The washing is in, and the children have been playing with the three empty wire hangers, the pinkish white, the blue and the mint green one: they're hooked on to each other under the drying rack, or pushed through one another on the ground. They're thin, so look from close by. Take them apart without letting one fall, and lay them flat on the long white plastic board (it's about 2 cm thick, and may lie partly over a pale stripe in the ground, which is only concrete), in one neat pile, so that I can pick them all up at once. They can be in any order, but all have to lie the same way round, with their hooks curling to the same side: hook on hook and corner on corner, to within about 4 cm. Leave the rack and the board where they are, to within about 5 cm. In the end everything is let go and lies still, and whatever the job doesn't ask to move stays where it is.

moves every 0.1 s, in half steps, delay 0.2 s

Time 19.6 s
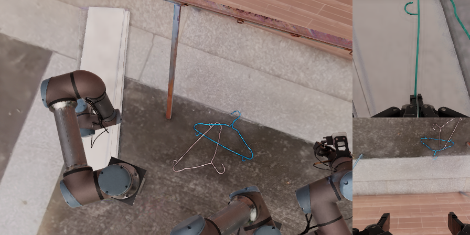C581 R632868284516589543407499537087 L379999351500600500407500538004

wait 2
L502516499
L502530499
L502554499
L502574495
L502574495
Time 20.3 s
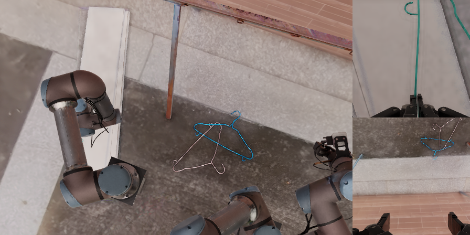C581 R632868284516589543407499537087 L379999351500600501407500538004

L502570495
L502556495
L502546495
L502532495
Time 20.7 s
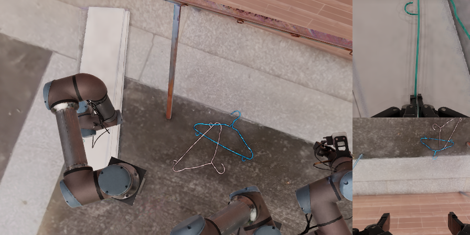C581 R632868284516589543407499537087 L379999351500600501407500538004

L502520495
L502512495
L502508495
L502506495
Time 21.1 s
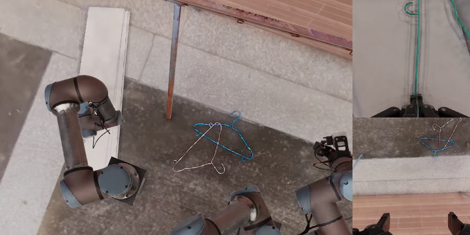C581 R632868284516589543407499537087 L379999352500600501407500538004

L502504495
L502504495
L500502496
hold
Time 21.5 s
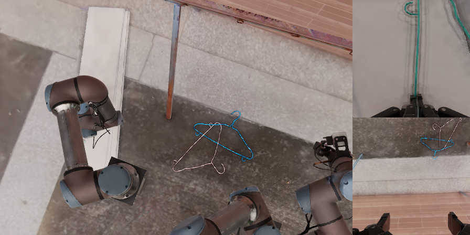C581 R632868284516589543407499537087 L379999351500600501407500538004

hold
hold
hold
L500498500503500501518
L500498500503500501518
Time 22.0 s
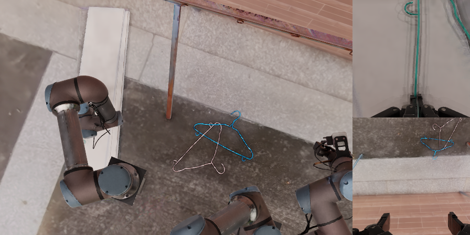C581 R632868284516589543407499537087 L379999351500600500407500538004

L501498502503500501518
L500498500500500500518
L500486500500500500508
L500476500
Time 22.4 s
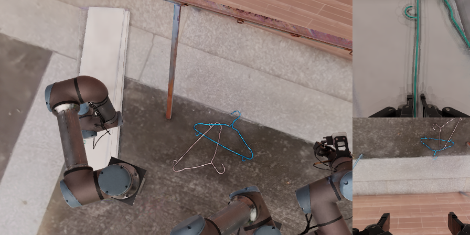C581 R632868284516589543407499537087 L379999351500600501407499538022

L501436502
L499398507
L498360505500500500519
L498332505500500500519
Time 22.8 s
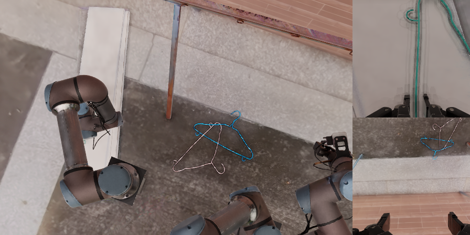C581 R632868284516589543407499537087 L380999350500600501407500538022

L498340505500500500531
L500354504500500500531
L500396504500500500519
L499432503502500499512
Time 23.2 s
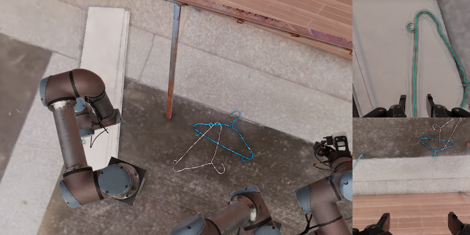C581 R632868284516589543407499537087 L380999350500600501407500538041

L500462504
L500480504
L498490505
L498494505
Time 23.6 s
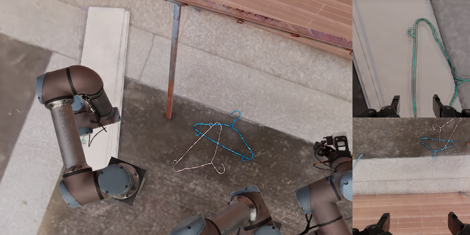C581 R632868284516589543407499537087 L380999350500600501407500538053

L498496505
L499498503
hold
hold
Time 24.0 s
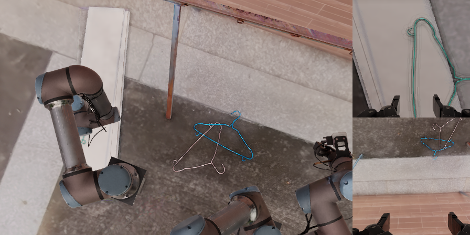C581 R632868284516589543407499537087 L379999351500600502407500538053

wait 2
L502520499
L501540497
L501578497499500498489
L502610495498500496489
L502630495498502496482
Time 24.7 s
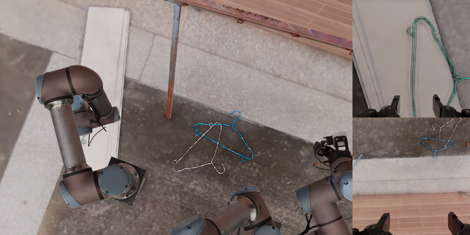C581 R632868284516589543407499537087 L379999351500600502407500538053

L503642494498502496482
L503634494498502496491
L503624494499500498493
L503600494
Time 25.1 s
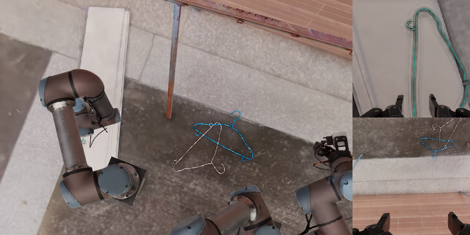C581 R632868284516589543407499537087 L379999351502600501408501538037

L504580495
L503558496
L503542496
L503528496
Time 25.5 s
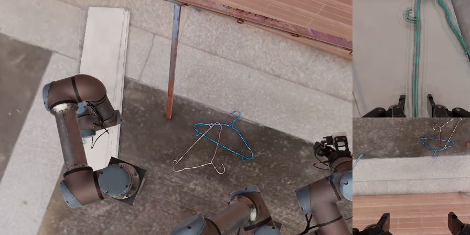C581 R632868284516589543407499537087 L380999351502600501408502538035

L503520496
L503512496500500500465
L503508496500500500465
L503506496500500500465
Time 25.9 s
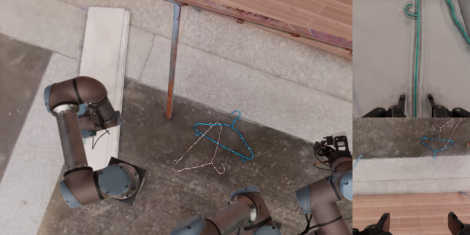C581 R632868284516589543407499537087 L380999351502600501408502538035

L503504496
L503504496500500500477
L501502497500500500492
hold
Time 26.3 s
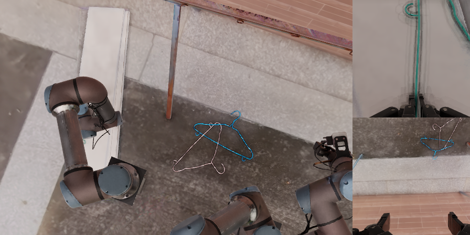C581 R632868284516589543407499537087 L380999351502600501408501538004

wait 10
L499488503
L499478503
L517462502500496500496
L533448507500492500496
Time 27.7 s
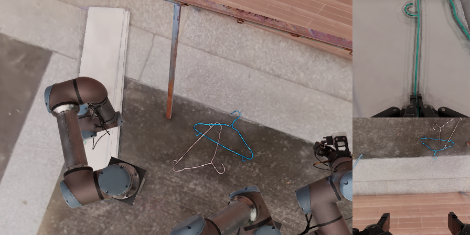C581 R632868284516589543407499537087 L380999350502600500408502538004

L571448505500484500496
L605452506500476500496
L632466505499470503496
L652480505499466503496
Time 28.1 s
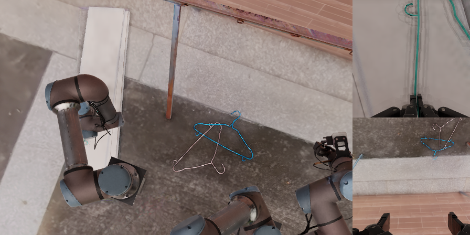C581 R632868284516589543407499537087 L385999350502600500406502534004

L651498504499466503496
L644512503499466503496
L612530497499474503496
L580540498498482501496
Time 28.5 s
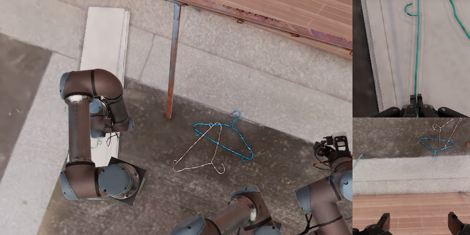C581 R632868284516589543407499537087 L403999350501600500402501521004

L549540499500488500496
L528538501500494500496
L514528501
L507518501
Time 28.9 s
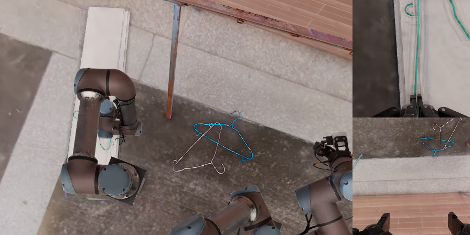C581 R632868284516589543407499537087 L412999350501600500401501513004

L504510500
L503504501
hold
hold
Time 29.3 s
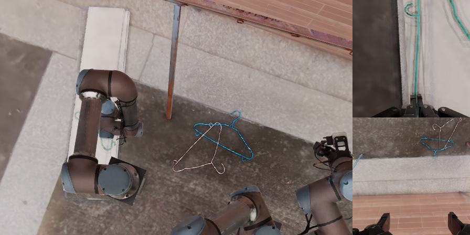C581 R632868284516589543407499537087 L413999350501600500401501513004

hold
L500500500500500500518
L500500500500500500518
L500500500500500500518
L500498500500500500518
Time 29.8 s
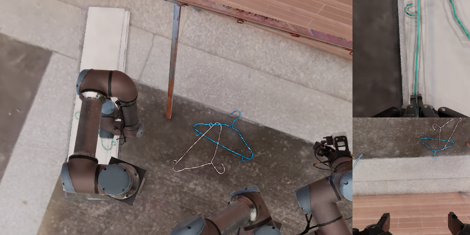C581 R632868284516589543407499537087 L413999350501600500401501513004

L500488500500500500509
L500476500
L500442500
L501408506
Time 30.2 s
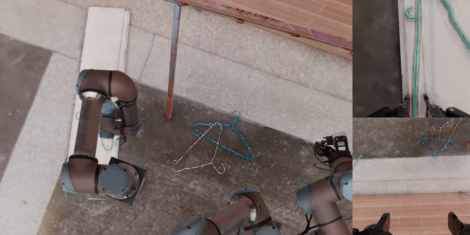C581 R632868284516589543407499537087 L413999349501600499401501513022

L500372504501500502518
L500346504503500501518
L498350505503500501531
L498364505502500499531
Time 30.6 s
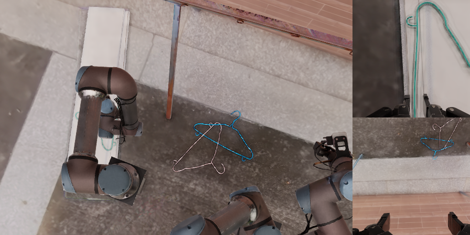C581 R632868284516589543407499537087 L413999350501600499401501513022

L498402505500500500519
L497436504500500500512
L499464503
L499480503
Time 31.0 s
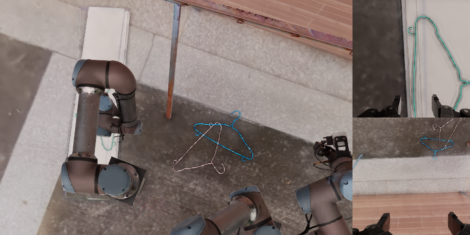C581 R632868284516589543407499537087 L413999350501600500401501513053

L499490503
L499494503
L499496503
hold
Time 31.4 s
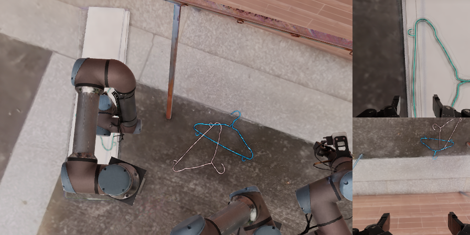C581 R632868284516589543407499537087 L413999350501600499401501513052

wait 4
L508504498500508500500
L517506498500514500500
L539510493497534499500
L560514484496550497500
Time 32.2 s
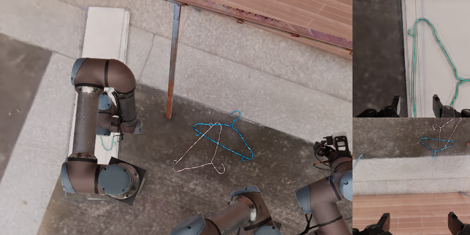C581 R632868284516589543407499537087 L413999350501600500401501514052

L582518479494572497500
L599522473494588497500
L610524469494600497500
L615524466494606497500
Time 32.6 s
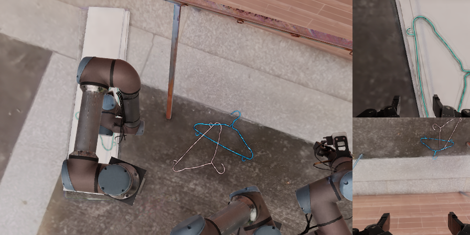C581 R632868284516589543407499537087 L421999349501600498407502536052

L617524465494610497500
L616524463493612495500
L615524461493612495500
L613524461493612495500
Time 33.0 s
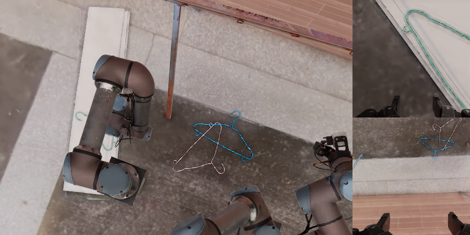C581 R632868284516589543407499537087 L434999346501600495431504573052

L613522461495612496500
L611522462495614496500
L611520462495614496500
L610520460495614496500
